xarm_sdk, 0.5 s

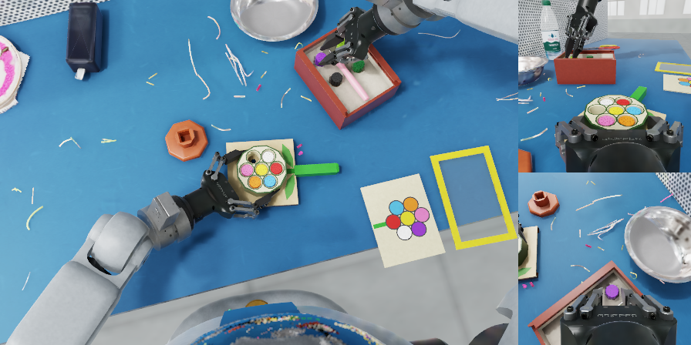R 550 -182 68, 12 48 -87, 97 -24 0, 28. L 358 -45 21, 41 -85 -33, -90 -44 0, 90. Camera 80 2 1021, 27 -4 -96, -13 -99 0
right.set_servo_cartesian([549.8, -181.6, 68.0, -179.9, -29.8, 76.2])
right.set_gripper_position(234)
left.set_servo_cartesian([358.2, -45.5, 21.1, 179.7, -70.8, -64.0])
left.set_gripper_position(751)

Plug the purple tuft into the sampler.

right.set_servo_cartesian([549.4, -182.6, 57.7, -180.0, -29.8, 76.2])
right.set_gripper_position(0)
left.set_servo_cartesian([358.6, -44.0, 19.3, 179.6, -70.4, -63.6])
left.set_gripper_position(413)
